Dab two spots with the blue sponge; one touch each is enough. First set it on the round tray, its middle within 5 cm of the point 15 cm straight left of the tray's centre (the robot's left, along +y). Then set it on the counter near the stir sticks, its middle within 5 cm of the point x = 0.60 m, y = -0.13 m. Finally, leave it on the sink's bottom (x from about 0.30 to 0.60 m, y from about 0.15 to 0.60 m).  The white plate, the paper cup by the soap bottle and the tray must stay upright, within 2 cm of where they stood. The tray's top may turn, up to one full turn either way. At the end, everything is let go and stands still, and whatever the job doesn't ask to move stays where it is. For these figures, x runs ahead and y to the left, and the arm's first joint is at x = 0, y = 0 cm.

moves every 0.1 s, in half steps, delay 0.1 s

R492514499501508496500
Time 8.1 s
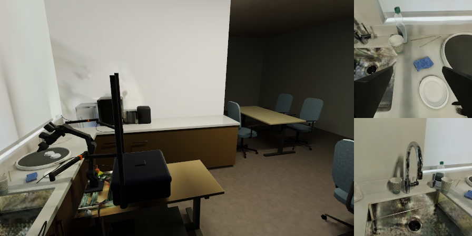C515 R233657586428567480479506597086

R482526499501516494500
R467548497500528488500
R457562495500536484500
R446580494499546480500
R438592493499554478500
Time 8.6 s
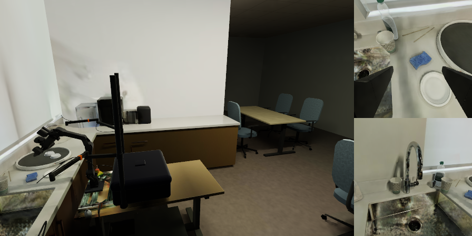C515 R225670585433575499504505600086

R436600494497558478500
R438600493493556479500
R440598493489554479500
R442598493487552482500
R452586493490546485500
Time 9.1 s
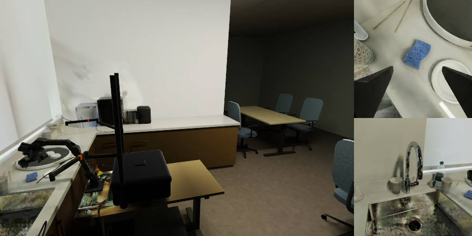C515 R212695583454586522551505586086

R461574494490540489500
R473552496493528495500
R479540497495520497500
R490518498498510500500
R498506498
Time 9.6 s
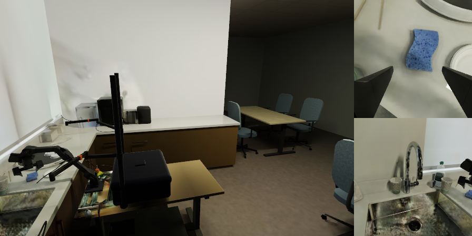C515 R207709581466590528570505571086

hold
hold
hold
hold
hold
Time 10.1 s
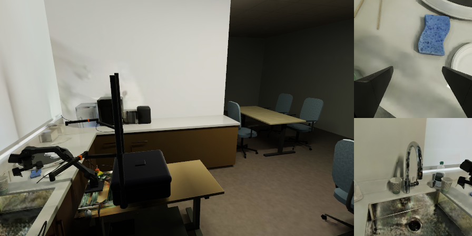C515 R207709581465589528570505571086

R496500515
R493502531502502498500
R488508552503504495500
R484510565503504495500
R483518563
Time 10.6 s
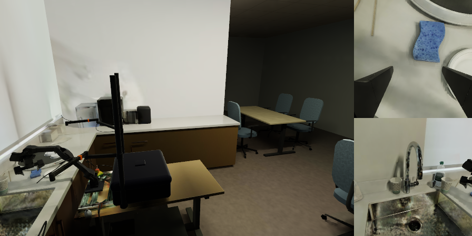C515 R205710590467590530572503570086

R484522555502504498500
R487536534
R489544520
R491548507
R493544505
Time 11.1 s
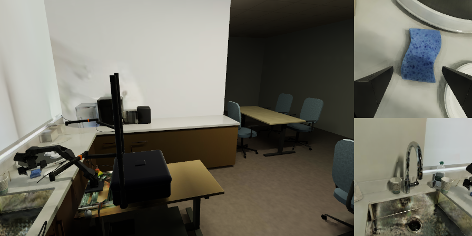C515 R202719599469590531573502568086

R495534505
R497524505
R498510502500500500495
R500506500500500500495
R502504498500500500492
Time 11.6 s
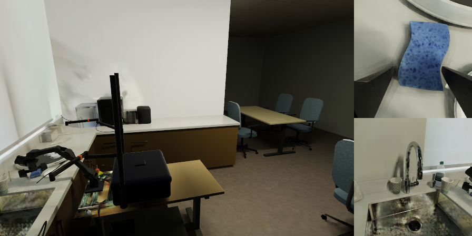C515 R201723599468590531573502568078

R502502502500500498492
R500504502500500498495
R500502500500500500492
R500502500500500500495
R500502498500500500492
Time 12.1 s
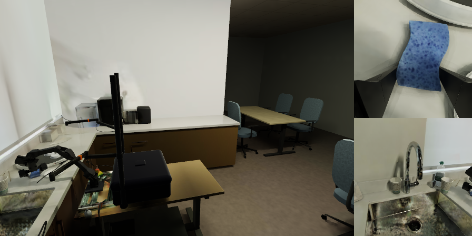C515 R201723599468590531573503569058

R500500502500500500492
R500500500500500500492
R500502500500500498492
R500500500500500500495
R500500500500500500495
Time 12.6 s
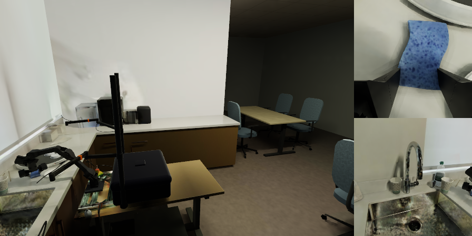C515 R201723599468590531573502568053

R500502500500500500495
R500502500500500500506
hold
hold
R500474498503496506500
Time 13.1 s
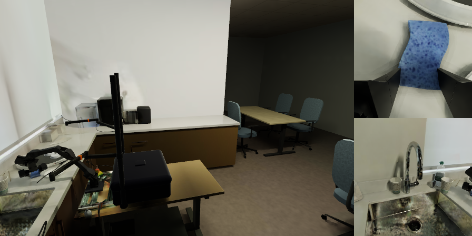C515 R201723599468590531573502568054

R499448496504490512500
R499414492505484519500
R498392490504482524500
R498374490504480528500
R497362492505478532500
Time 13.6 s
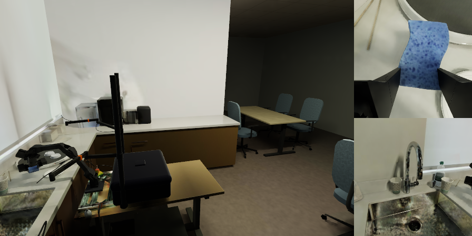C515 R200704598452583528562510577054

R499358494505478534500
R501358496507478533500
R504374499506478525500
R505388503503478520500
R509430517503478508500
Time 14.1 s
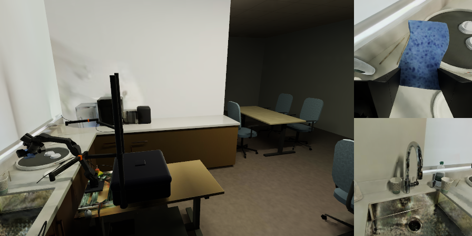C515 R198672598429567520543519588054

R512466524504480499500
R508496551509482491500
R505508570511486490500
R495506602514492496500
R488502619512494502500
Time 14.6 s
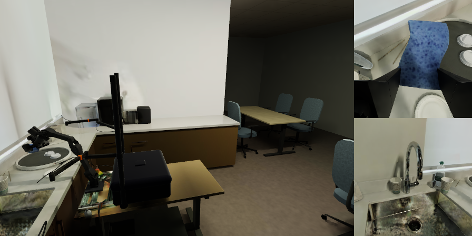C515 R199670613431571514531511594054

R482498630513496506500
R476498633513498508500
R473520613509498505500
R470540596506494499500
R469572563500490490500
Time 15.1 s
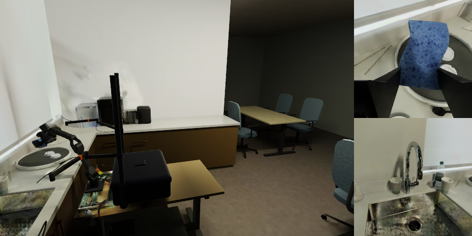C515 R193675644428567517528505596054

R467590537498486484500
R469610511497486478500
R471618496496484474500
R476612490496486474500
R480598489495488479500
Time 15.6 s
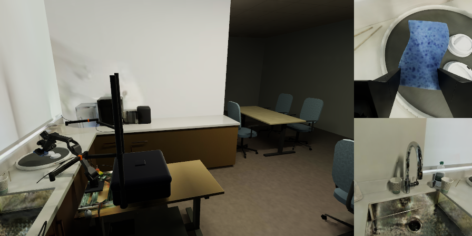C515 R187703648442581506517505598054

R485578492496492484500
R487564494498492488500
R491548495498494490500
R496536499499496494500
R498520498
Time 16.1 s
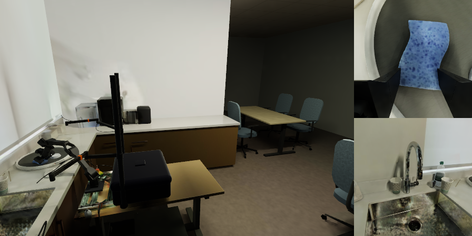C515 R184719646451587501512506599054

R498512500500500498500
R498516500
R500518500
R502518500
R502514502
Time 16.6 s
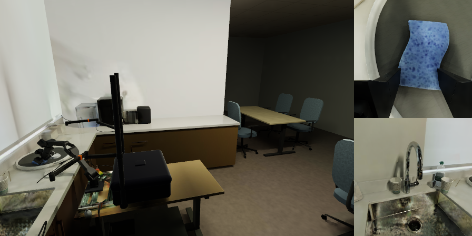C515 R183719645449586501511506599054

R502514502
R502514502
R502514502
R502514502
R502514502
R502514502
R502514502
R502512502
R502514502
R502514502
R502514502
R502496500500500498500
R502480498500500502500
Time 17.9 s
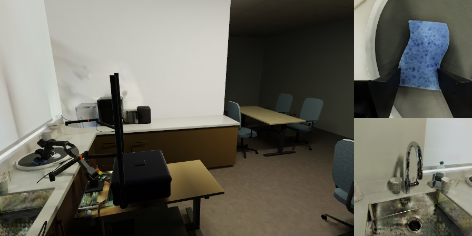C515 R183719645450586500511506599054

R497456482503498508500
R495436464504496514500
R490432433502494516500
R486444411502494512500
R483470389499492506500
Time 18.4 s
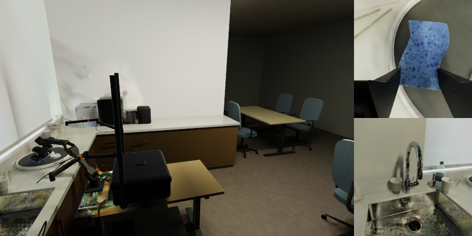C515 R181708634444583500507505600054

R481482377499490504500
R481496379498492502500
R481502379498492502500
R485512403500494498500
R488520423499494494500
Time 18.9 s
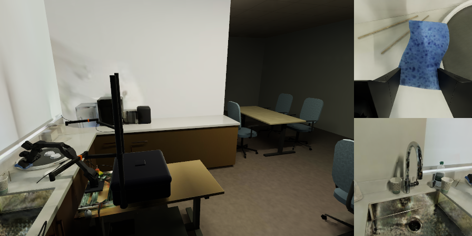C515 R176708604443582495499505600054

R494536460501498492500
R498548484500500490500
R499556496500500488500
R500556500500500490500
R502542500501500492500
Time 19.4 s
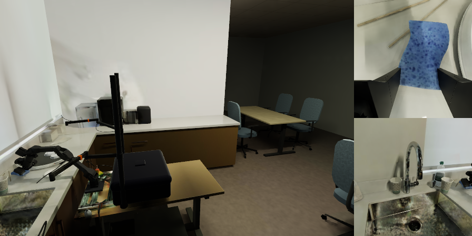C515 R177720599452587495499505600054

R500532500
R500518498500500498500
R500512498
R500516500500500498500
R500518500
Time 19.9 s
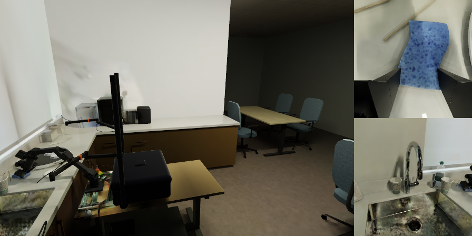C515 R177724599453588495499505600054

R500516500
R500514500
R500512500
R500512500
R500514500
R500514500
R500514500
R500514500
R500514500
R500514500
R500512500
R500514500
R500514500
R500512500
R508494499
R516476498
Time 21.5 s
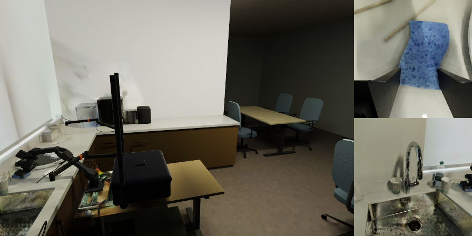C515 R177724599453588495499505600054

R536452486500496500500
R553426478501492504500
R574426456501486504500
R592440439500482502500
R601466420500476500500
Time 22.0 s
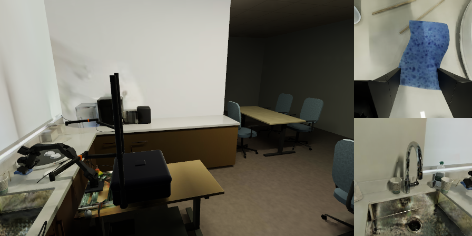C515 R192711591454589492491504599054

R601484410500472498500
R594492399500468498500
R587492392500466500500
R575492385500462500500
R569490382498460500500
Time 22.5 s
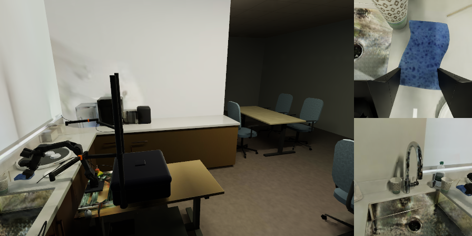C515 R213708565459589479463505593054

R562492375498458500500
R558494374500458502500
R553500370500458502500
R549510373500458500500
R545532382498462500500
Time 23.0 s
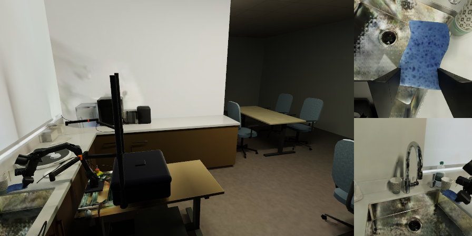C515 R226708533470589466432505573054

R539550395498466502500
R525578425500476502500
R517598451500484500500
R508618474500492500500
R505628483498494500500
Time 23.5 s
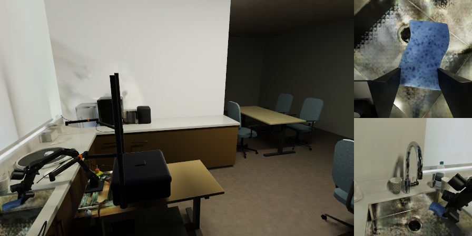C515 R232730516477589461420506559054

R502622490
R499614492
R499594494
R501582496
R499560496
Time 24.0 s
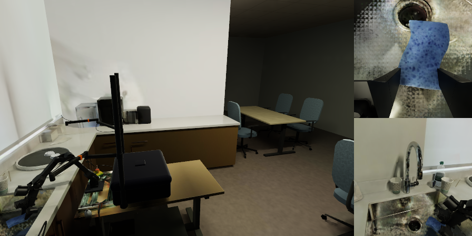C515 R233757515478589460418506557054

R499548496
R498528498
R498516498
R498510498
R500512500
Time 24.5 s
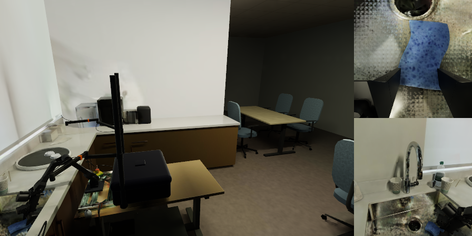C515 R233765515478589460418506557054

R500506500
hold
hold
hold
R500500500500498500524
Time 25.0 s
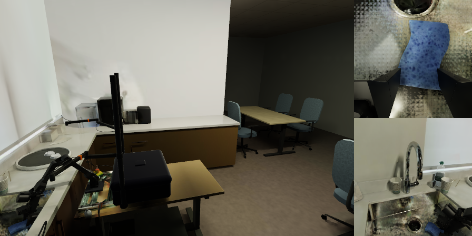C515 R233766515478589460418506557054

R500500500500498500524
R498498500500500500515
hold
hold
hold
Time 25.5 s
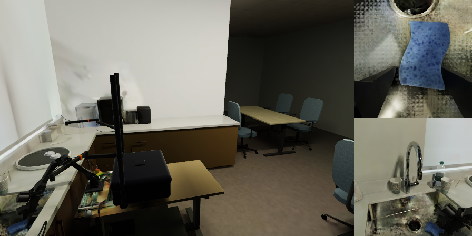C515 R233766515478589460418506557078

hold
R500482500
R502464498
R500432500
R500412502
R503386506
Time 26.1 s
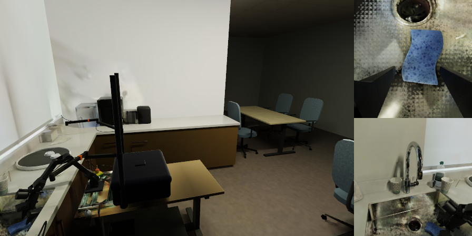C515 R233755515479589460418506557078

R505372507
R507368509
R508372511
R510390511
R508406511
